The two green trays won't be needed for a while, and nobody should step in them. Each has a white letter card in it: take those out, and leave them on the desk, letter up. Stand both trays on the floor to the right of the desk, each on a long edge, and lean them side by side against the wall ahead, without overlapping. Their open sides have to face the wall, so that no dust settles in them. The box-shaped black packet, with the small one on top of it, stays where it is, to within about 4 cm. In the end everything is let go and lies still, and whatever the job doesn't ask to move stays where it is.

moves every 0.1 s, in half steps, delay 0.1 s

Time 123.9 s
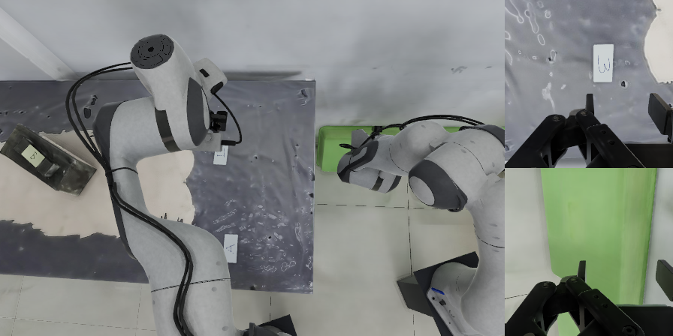C573 R579846363503593537506463593069e589694300 L451708330499600500401499511056e472652212

done
